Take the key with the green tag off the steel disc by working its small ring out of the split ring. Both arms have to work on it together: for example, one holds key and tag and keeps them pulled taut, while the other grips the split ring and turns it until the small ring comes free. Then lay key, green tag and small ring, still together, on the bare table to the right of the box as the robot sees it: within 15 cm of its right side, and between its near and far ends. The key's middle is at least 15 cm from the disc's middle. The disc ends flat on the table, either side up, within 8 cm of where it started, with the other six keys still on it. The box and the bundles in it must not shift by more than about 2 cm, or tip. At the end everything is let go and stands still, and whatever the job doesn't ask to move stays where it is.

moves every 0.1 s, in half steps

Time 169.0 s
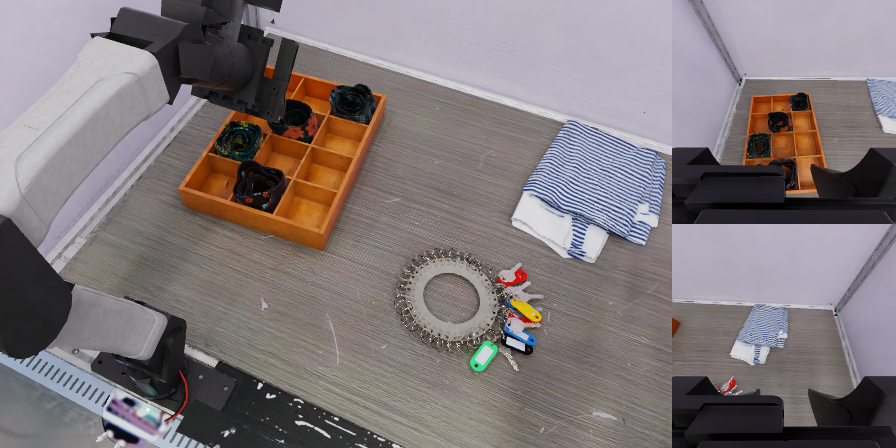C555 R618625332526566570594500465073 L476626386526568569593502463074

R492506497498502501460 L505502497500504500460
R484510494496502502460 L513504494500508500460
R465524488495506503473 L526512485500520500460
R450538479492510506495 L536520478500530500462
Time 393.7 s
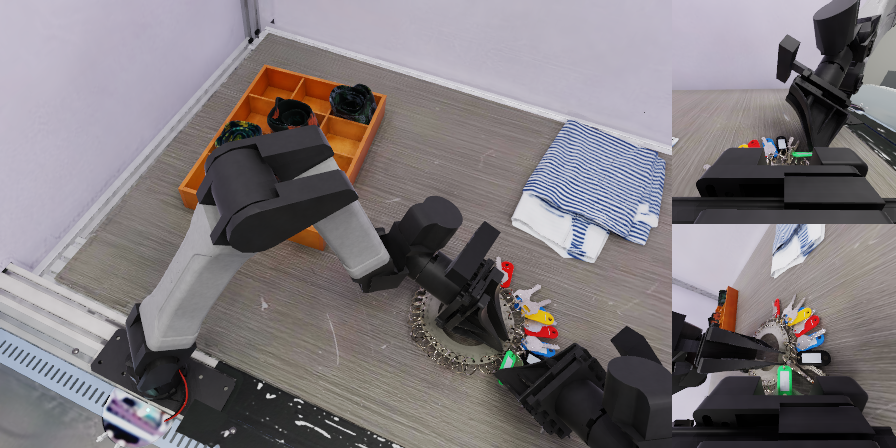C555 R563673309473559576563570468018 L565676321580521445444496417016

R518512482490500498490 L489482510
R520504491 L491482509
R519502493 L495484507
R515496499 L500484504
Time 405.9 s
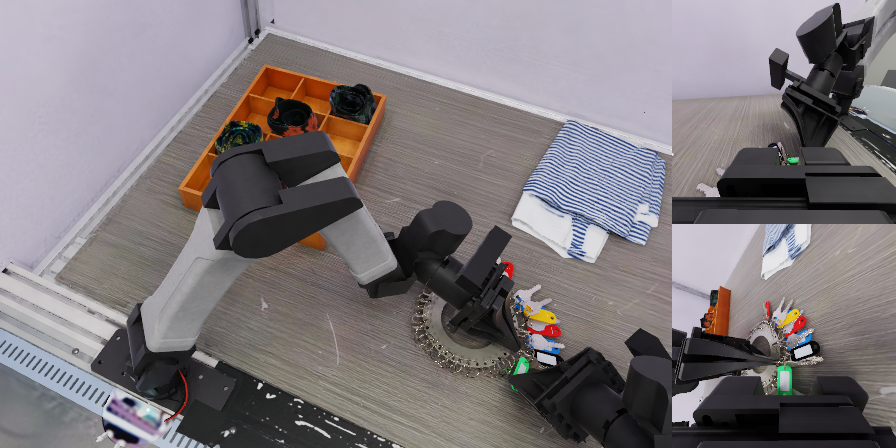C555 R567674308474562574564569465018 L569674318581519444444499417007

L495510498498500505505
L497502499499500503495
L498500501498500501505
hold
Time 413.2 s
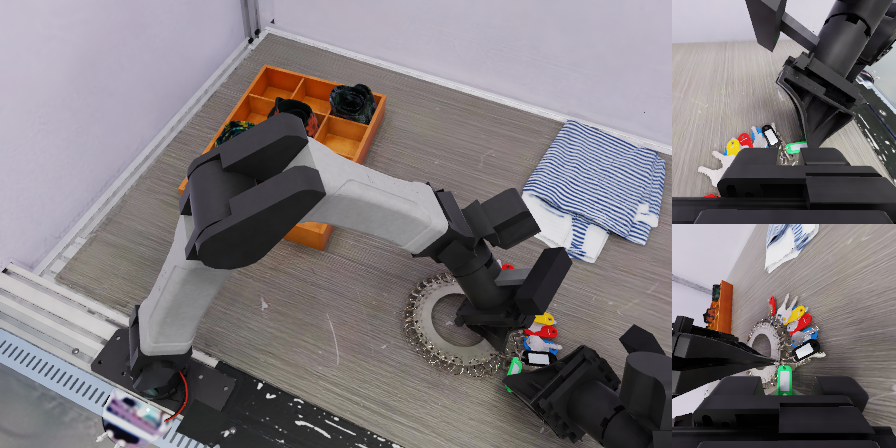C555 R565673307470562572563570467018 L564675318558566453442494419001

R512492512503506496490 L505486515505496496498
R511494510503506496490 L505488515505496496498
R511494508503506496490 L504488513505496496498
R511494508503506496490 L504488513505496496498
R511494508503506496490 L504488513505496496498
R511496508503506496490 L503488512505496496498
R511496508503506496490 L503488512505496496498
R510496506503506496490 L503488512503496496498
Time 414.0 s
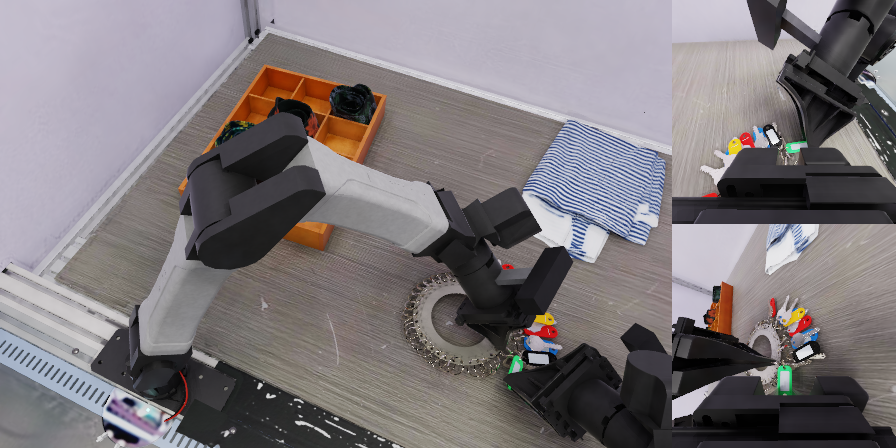C555 R565673308470562573564570466018 L564675319558567454442494419001

R510496506503504496490 L503488512503496496498
R510494506503504496490 L503488512506496499498
R510494506 L502488513507496501498
R512492506 L502490513511498508498
R510492502 L499492512515498513498
R511494499 L498496510518498518498
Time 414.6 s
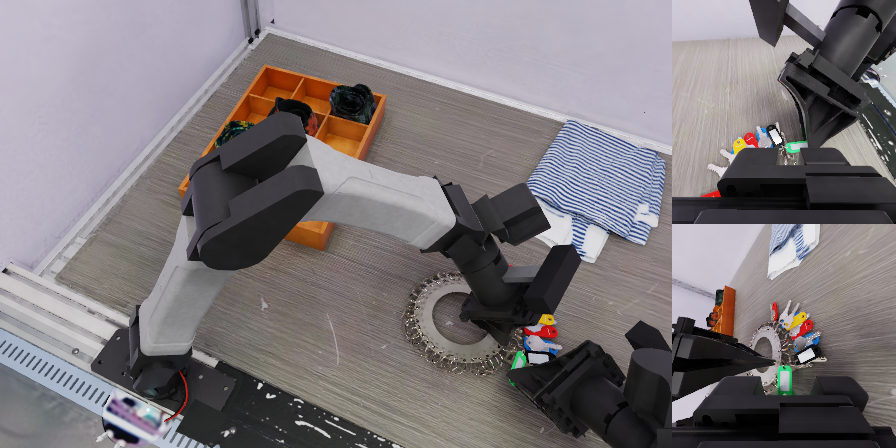C555 R566671309472561574563570467018 L565673320556571457443496418001

R509498496 L494504510517498521498
R506502495 L492508511517498523498
R505502496 L489510510517498525498
R504500498 L489510510518498524498
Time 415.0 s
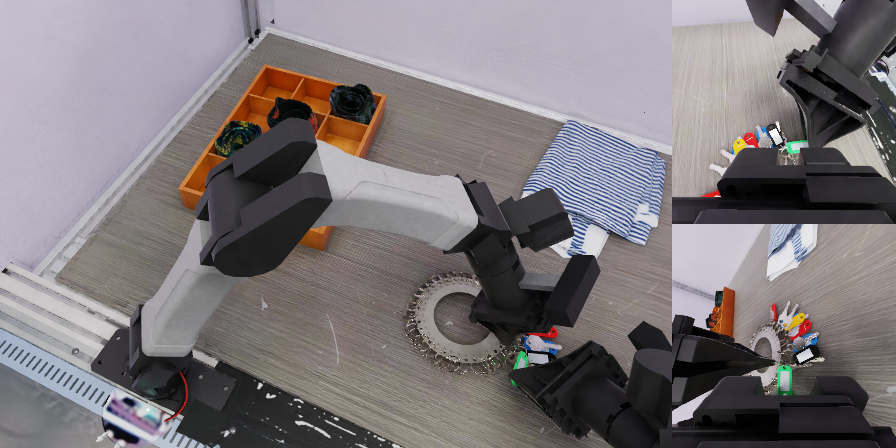C555 R566671308472561574563570466018 L566673320548579462443496418001

R502498499 L489510510518498524498
R502496499 L489510510518498524498
R495500494 L501498506518498520498
R491500491 L509492500517500516498
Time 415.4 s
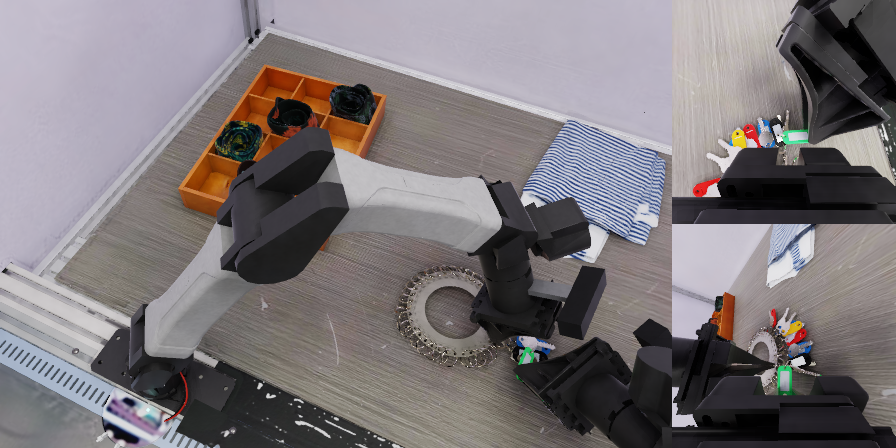C555 R568670310476561576563569465018 L563675322537588469445494417001

R490502489496494502490 L511492499516502515498
R489502490496494502490 L513492498513502509498
R489502490496494502490 L513494500510500506498
R489502490497494504490 L513492500507500501498
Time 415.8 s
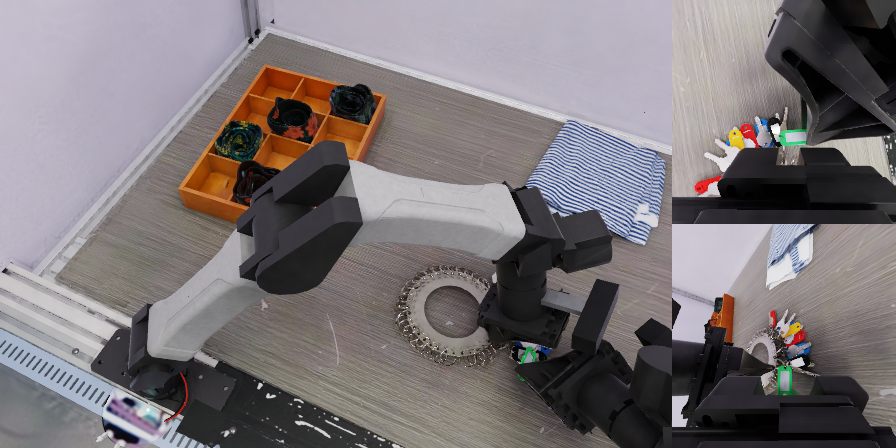C555 R569669310477561576564568464018 L562675322526593476445494417001

R489502490497494504490 L516492501
R488504488495492504490 L518492500501500493498
R486504489495492504490 L521492499500500491498
R485504487495492504490 L525492497501500488498
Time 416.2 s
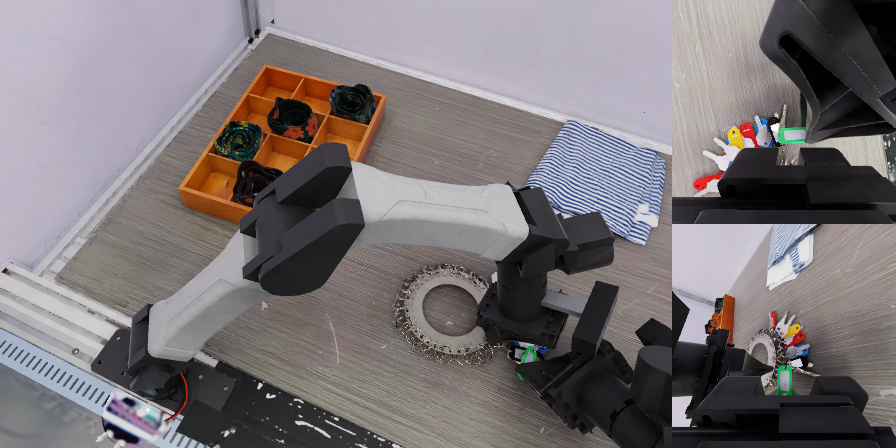C555 R569669310477561576564568465018 L561675322524594477445493417001

R485506487495492504490 L525492497501500488498
R485506487495492504490 L526492499501500488498
R486506489495492504490 L526492499499500489498
R485506487495492504490 L525492497499500489498
R485506487495492504490 L526492499499500489498
R485506487495492504490 L528492498501500488498
R485506487495492504490 L528492498501500488498
R486506489495492504490 L528492498501500488498
R488504488495492504490 L528492498498500487498
R489504490497494504490 L528492498498500487498
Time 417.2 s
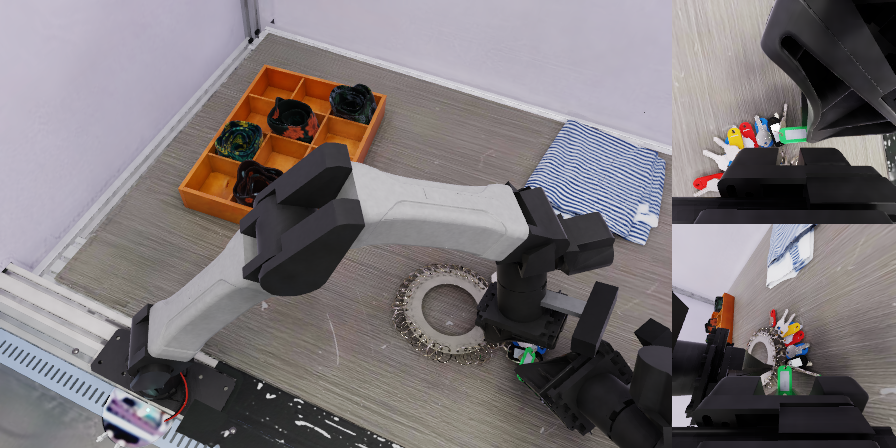C555 R568669309476561575564569464018 L561675322523595477445493417001

R489504492496494502490 L528492498498500487498
R490504494498494501490 L528492498501500488498
R492502493 L528492498501500488498
R493502495 L528492498501500488498
R493502495 L528492498501500488498
R493502495 L528492498501500488498
R491502495 L528492498501502488498
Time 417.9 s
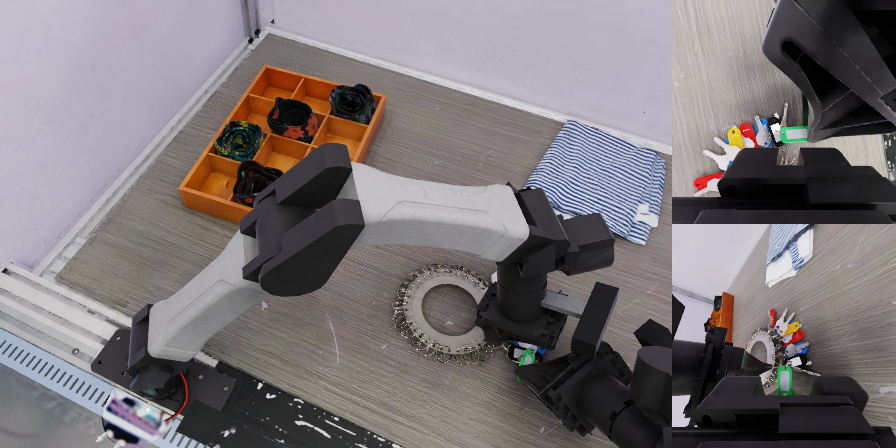C555 R568670309476562575564568464018 L561675322523595477445494417001

R493502495 L526492499499500489498
R493502495 L526492499499500489498
R491502495 L526492499499500489498
R493502495 L526492499499500489498
R493502495 L526492499499500489514
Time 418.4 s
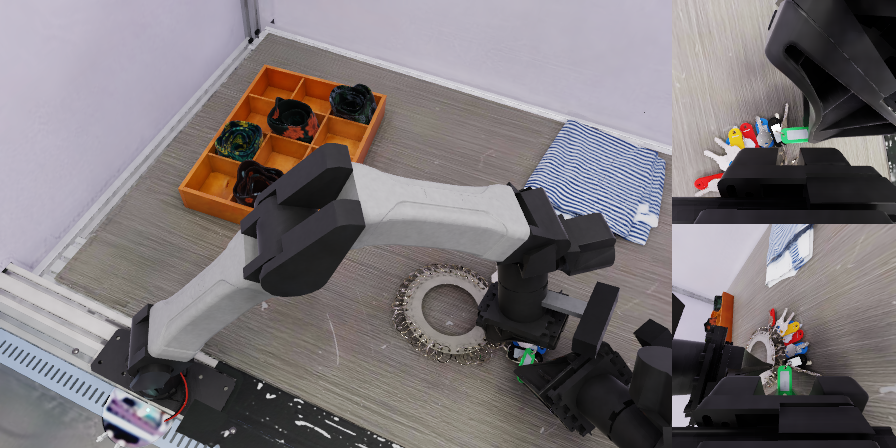C555 R568670309476562575564568464018 L561675322523595478445494417001

R493502495 L523492498499500489513
R493502495 L523492498499500489512
R493502495 L523492498499500489500
R493502495 L523492498499500489500
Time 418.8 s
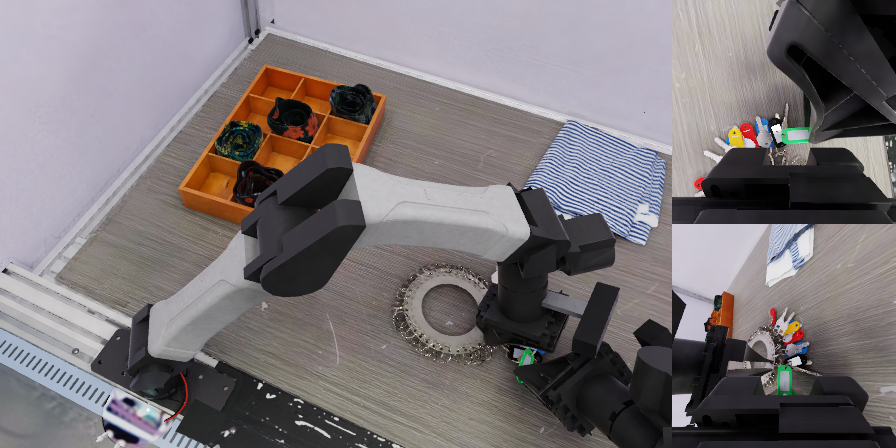C555 R568670309475562575563569464018 L561675322523595478445494417013

R494502496 L523492498499500489500
R494502496 L521492499499500489500
R496502497 L517492499498500492500
L512494497
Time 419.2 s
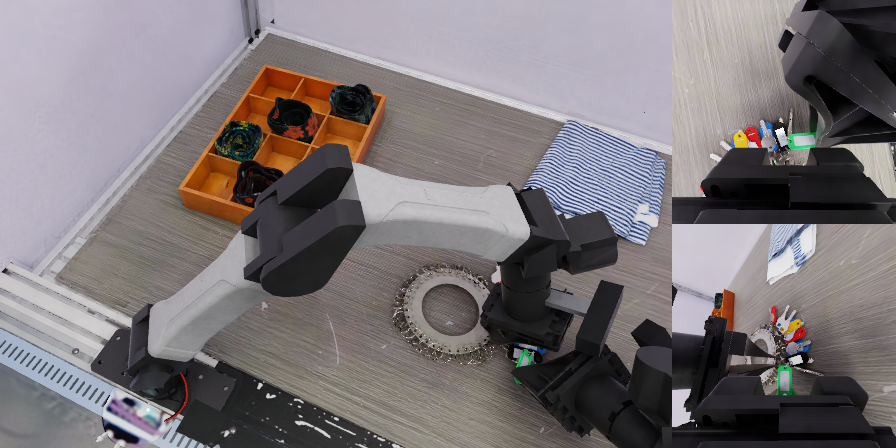C555 R567670309474562574564569465018 L563675322526594478445496417013

L505488497
L502482499
R501494497 L495466503
R501488497 L488450508497498495500
R504476498 L475426517497492493500
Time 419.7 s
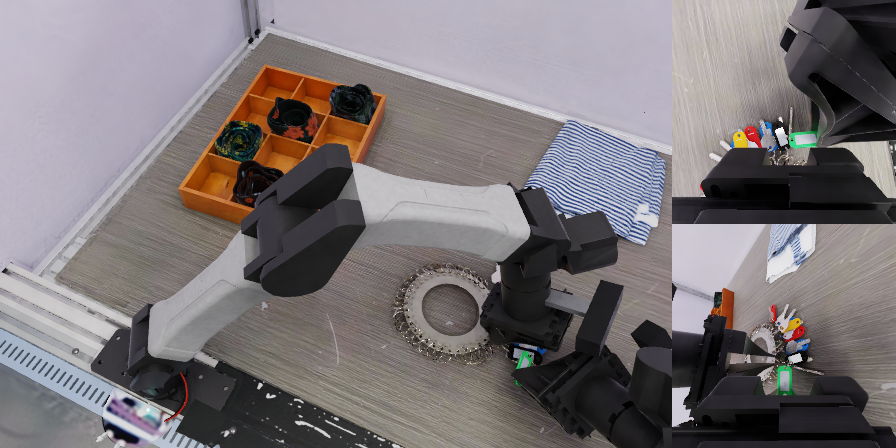C555 R567669308474562574564569465018 L563675322526594478445496417013

R504464500499500498490 L462404523497486488500
R503468501 L463402524497486488500
R504470498495500494490 L452404530496478487500
R504474494490502489490 L445414529494474487500
